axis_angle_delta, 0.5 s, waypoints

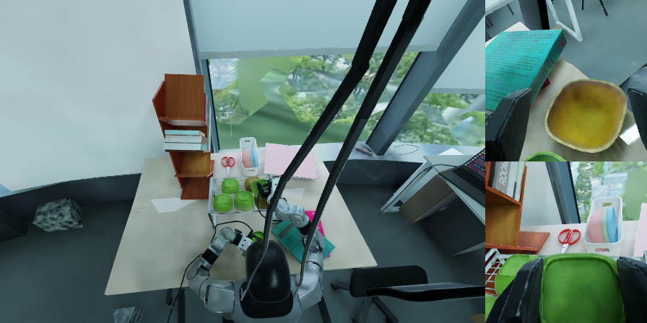R 412 -46 293, 94 31 -17, 27 -94 -20, 48. L 173 -23 122, -41 -87 -28, -82 48 -32, 63. Camera -115 66 1021, 67 -3 -74, -6 -100 -1

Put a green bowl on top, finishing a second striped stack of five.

right position: 0.5 -0.7 -2.3; rotation: -0.74 0.45 -0.50 12.5; gripper: 0.4
left position: -0.4 0.4 -2.2; rotation: 0.59 -0.59 -0.55 13.1; gripper: 6.3
